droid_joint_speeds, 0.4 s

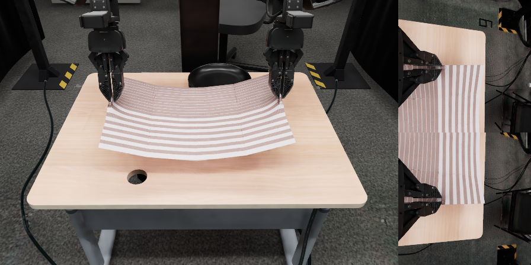R joints -5 -21 5 -106 -75 78 -56, 401 -227 156, 34 0 -94, 3 -100 1, 9. L joints -6 24 -14 -106 85 69 66, 393 195 157, 35 0 -94, 2 -100 0, 9. Camera 1074 -10 607, -76 0 -65, 1 100 0

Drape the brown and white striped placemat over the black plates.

[0.43, -0.16, 0.13, -0.42, -0.24, -0.32, -0.25, 1.00, 0.51, 0.20, 0.16, -0.45, 0.00, -0.11, -0.07, 1.00]
